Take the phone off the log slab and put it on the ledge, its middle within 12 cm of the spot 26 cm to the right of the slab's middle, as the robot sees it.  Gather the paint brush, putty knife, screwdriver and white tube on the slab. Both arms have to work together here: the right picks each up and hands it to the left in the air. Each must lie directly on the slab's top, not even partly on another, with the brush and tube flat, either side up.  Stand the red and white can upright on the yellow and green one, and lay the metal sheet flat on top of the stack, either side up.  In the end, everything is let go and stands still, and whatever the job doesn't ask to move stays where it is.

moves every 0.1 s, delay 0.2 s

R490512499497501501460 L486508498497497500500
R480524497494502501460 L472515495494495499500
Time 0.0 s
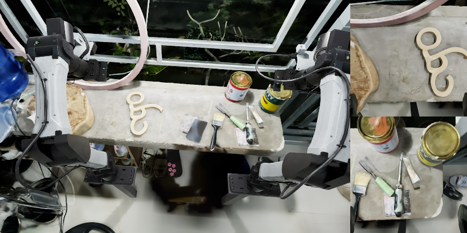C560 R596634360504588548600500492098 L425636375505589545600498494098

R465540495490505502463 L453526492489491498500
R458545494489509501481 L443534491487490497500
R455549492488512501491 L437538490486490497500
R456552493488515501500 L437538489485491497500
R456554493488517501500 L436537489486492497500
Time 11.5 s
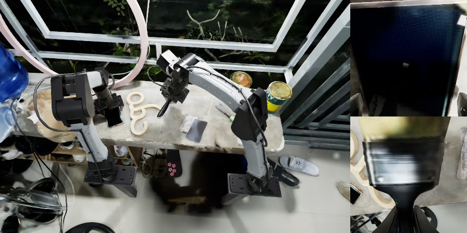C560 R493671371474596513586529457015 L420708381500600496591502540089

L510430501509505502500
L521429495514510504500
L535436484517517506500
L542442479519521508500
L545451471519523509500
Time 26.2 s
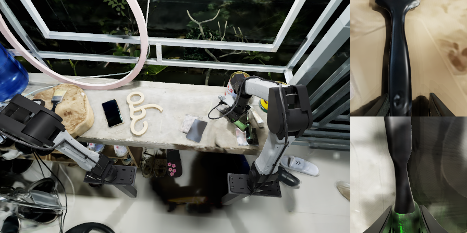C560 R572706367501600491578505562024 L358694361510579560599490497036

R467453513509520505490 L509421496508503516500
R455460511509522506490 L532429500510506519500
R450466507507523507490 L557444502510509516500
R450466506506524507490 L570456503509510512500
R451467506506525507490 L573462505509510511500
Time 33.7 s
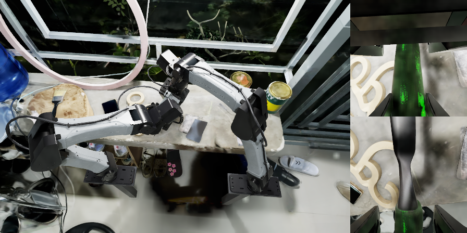C560 R493671371474596513586529458052 L488670360512568572584532456030

R506490502 L493501492
R512478504 L486504483
R527481502499498498500 L464503486501495497490
R542492502499497497500 L450497494501492493490
R561507494498495494500 L434493502501488491490
R572513488497492493500 L426496504500488491490
R574515486498490493500 L424500502499490492490
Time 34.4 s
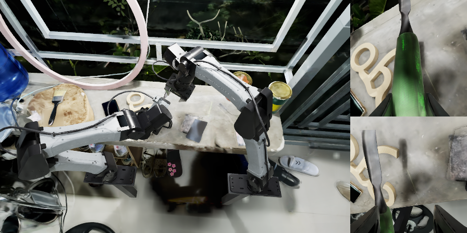C560 R504667372476597511587526458052 L472671357508568573588529464030

R574518486498489493500 L427503500498493493490
R573520485498488492500 L431506499497497494490
R573521485498488492500 L436509498496501494490
R573521486498487492500 L443512499496505494490
R573522485498487492500 L451512502498510492490
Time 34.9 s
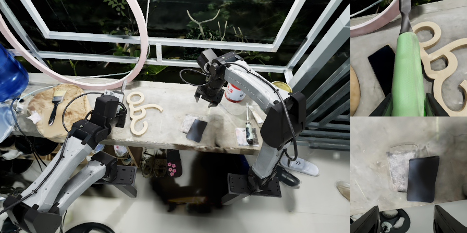C560 R538674367485599505592516465052 L426671360488568572598518499030

R574522485498487492500 L455511507501512491490
R575522485498486491500 L454509512504512490490
R573522485498486491500 L452505515507510491490
R572522484498486491500 L446498517509507493490
R563520484497486491500 L448491519510505496490
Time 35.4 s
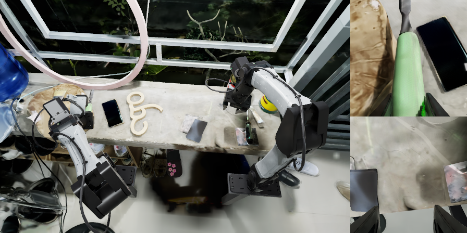C560 R565681364491600502596509472052 L400683358491576564600505508030

R554517485497487492500 L452488518510503498490
R539513487497489493500 L465487516510504499490
R529511488497491495500 L474486514509503500490
R517508489498493496500 L487484514508504501490
R510507490498496497500 L494482513508504501490
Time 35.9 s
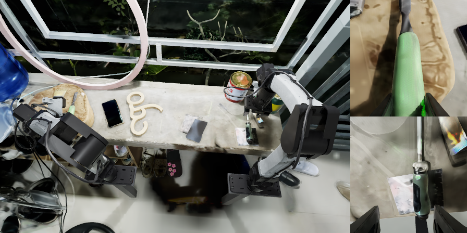C560 R585686361498600500598502482052 L380687360494576565599498512030

R505505490497497498500 L498483512508504501490
R504504491498499498500 L499483511508504501490
R504504491 L499484511507504501490
R504504491 L499484511507504501490
R503503493 L500487509506503501490
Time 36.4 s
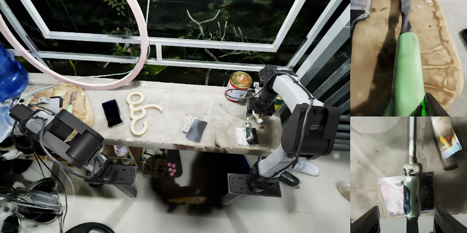C560 R587687360499600500599501486052 L379685361494575566599498511030

R502502496 L501492506504502500490
R501501498 L501496503
L500497502
hold
hold
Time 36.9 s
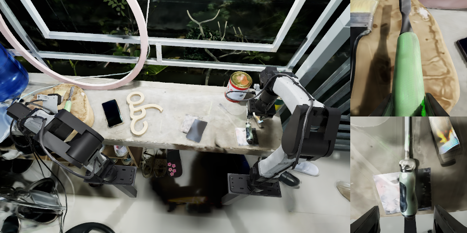C560 R587688359500600498599499486052 L379682364495571570600498508030

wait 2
R500514499 L501510499
R500528498500499501500 L502519499
R501539496 L504526498
R501543495497498501500 L510533494497500496490
R499540495496498501500 L510530494497500496490
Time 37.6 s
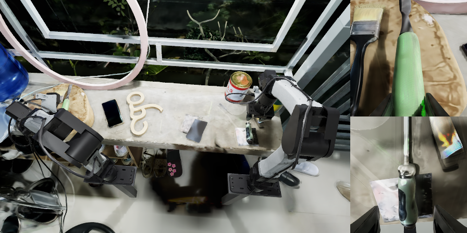C560 R588696359501600502599500487052 L377684365493569572600502508030

R498536494495498501500 L508526494498500497490
R498528496496499501500 L508523495498500497490
R498524497496499501500 L509523495497500496490
R498517497496499501500 L509519495497500496490
R498512496496500501500 L509516494498500497490
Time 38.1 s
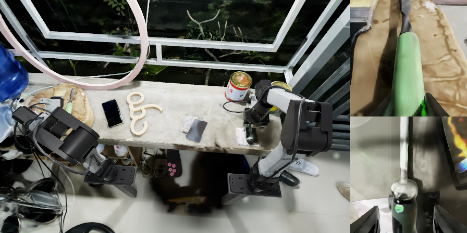C560 R588706359501600501599499488052 L377689365493569572600501508030

R498508498497500501500 L508513494498500497490
R499508498 L509512495498500497490
R499508498 L509512495498500497490
R498508498497500501500 L509512495498500497490
R498506498 L507509496
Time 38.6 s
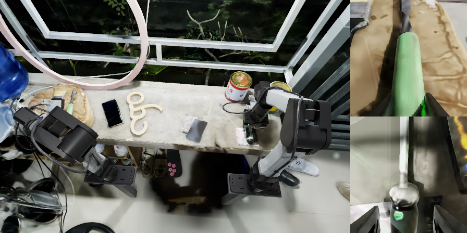C560 R588708358500600500599499488052 L378692364494570571600500508030

R499503499 L503505498
L502503498
L502503498
L502503499
L502503499
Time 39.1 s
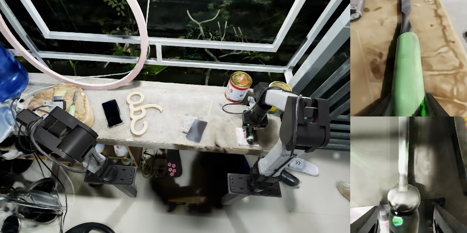C560 R588709357500600498599499488052 L379693364495570571600499508030

L502503498
R500500501500500500462 L501503498499499499518
R500500501500500500462 L501503498499500499518
R500500501500500500482 L500502499499500500513
R500499501500500500488 L498498501
R500499501500500500488 L498498500
R500499501500500500488 L497498500
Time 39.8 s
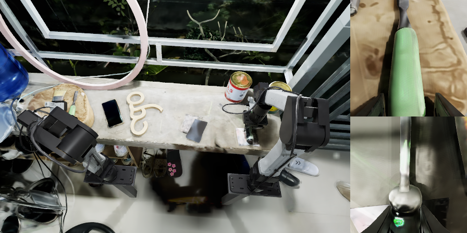C560 R588709357500600498599500488026 L380694363496571571600498508047

L497498501
L497498501
L497498501
L497498501
L497497501
